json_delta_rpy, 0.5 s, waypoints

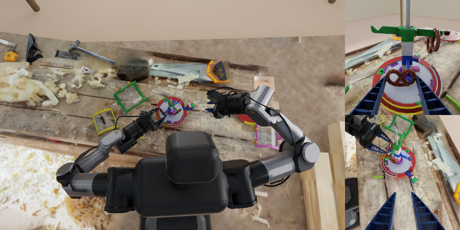R 341 -163 262, 25 54 -80, 92 -39 2, 28. L 369 69 103, 60 -76 -25, -78 -62 0, 53. Camera -14 33 1271, 30 -2 -95, -5 -100 1

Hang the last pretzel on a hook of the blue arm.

{"right": {"position": {"x": 0.3, "y": 0.1, "z": 0.1}, "rotation": {"roll": 0.0, "pitch": 0.0, "yaw": -0.1}, "grip": 0.28}, "left": {"position": {"x": -0.9, "y": -0.2, "z": -9.4}, "rotation": {"roll": 0.0, "pitch": 0.1, "yaw": -0.1}, "grip": 0.12}}
